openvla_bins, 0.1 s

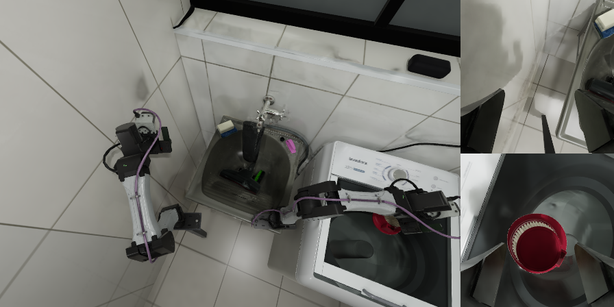R 668 235 724, 79 31 52, -2 87 -49, 87. L -295 -52 785, 2 -49 87, 100 1 -2, 87. Camera 970, -2 -46 -89

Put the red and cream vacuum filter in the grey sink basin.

130 129 129 128 128 128 255 128 128 128 128 128 128 255
